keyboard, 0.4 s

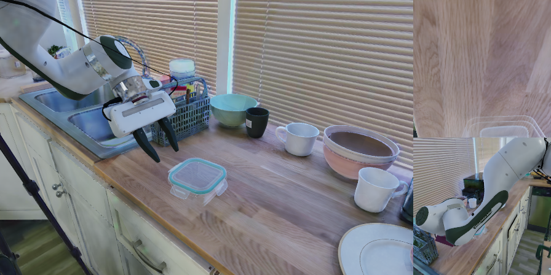R -111 377 624, 50 78 -38, 60 1 80, 67. Camera 465, 0 47 88, 100 -1 0

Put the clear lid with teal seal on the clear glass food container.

> a1 r18 w1 i2 j3
